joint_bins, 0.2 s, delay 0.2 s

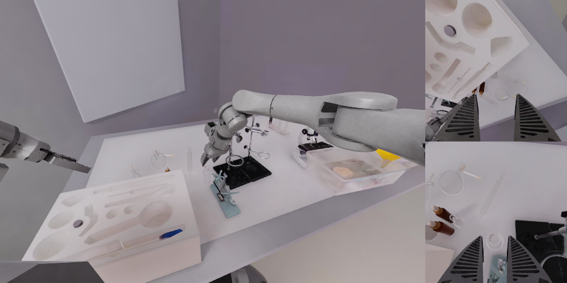R joints -3 -17 -89 -65 107 -51 -28, 434 45 138, 43 25 -86, 50 -86 0, 52. L joints -67 23 -129 -110 54 34 44, 224 476 281, 53 -31 -79, 50 87 0, 80. Base. Camera -235 23 636, 87 0 -50, 0 -100 0

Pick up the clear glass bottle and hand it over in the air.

127 130 127 131 125 128 132 115 128 128 128 128 128 128 128 169 128 128 128
